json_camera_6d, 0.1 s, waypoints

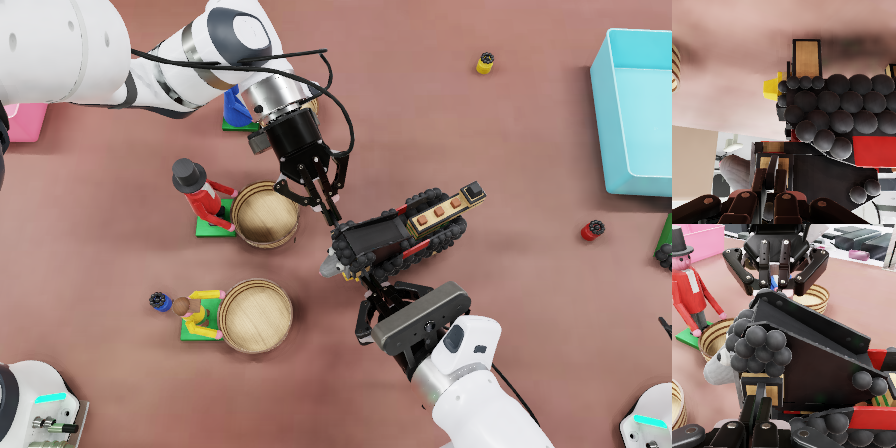R 53 91 760, -43 -52 74, 87 -47 17, 6. L -7 -14 798, 43 89 16, 88 -45 15, 6. Camera 896, -2 -36 -93
{"right": {"position": [0.053, 0.091, 0.760], "rotation": [-0.258, -0.716, -0.648, 0.866, -0.469, 0.174], "gripper": 0.006}, "left": {"position": [-0.007, -0.014, 0.798], "rotation": [-0.202, -0.078, 0.976, 0.881, -0.450, 0.146], "gripper": 0.006}}

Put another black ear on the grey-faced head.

{"right": {"position": [0.053, 0.091, 0.760], "rotation": [-0.256, -0.719, -0.646, 0.866, -0.467, 0.176], "gripper": 0.000}, "left": {"position": [-0.009, -0.014, 0.798], "rotation": [-0.213, -0.086, 0.973, 0.884, -0.441, 0.154], "gripper": 0.000}}
